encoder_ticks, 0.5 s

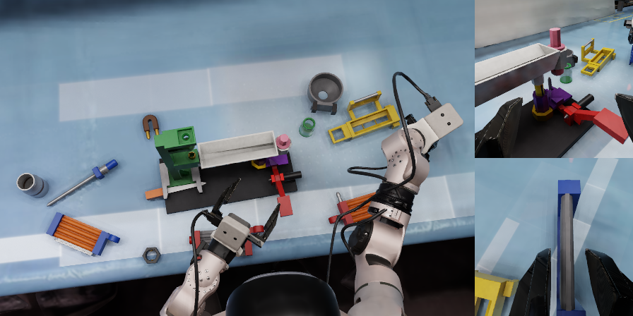R joints -49 -20 -38 36 29 42 -53, 355 -381 54, 31 -64 -70, -91 -42 -1, 28. L joints 6 23 -35 -35 -9 17 3, 248 -14 114, 78 -61 -15, -61 -79 0, 80. Camera 86 37 952, 28 -3 -96, -10 -100 0
1491,1823,1617,2455,2379,2527,1449,28,2117,2308,1650,1647,1943,2246,2079,80

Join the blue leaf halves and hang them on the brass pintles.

1468,1795,1622,2560,2359,2467,1493,27,2117,2308,1650,1647,1943,2246,2079,80
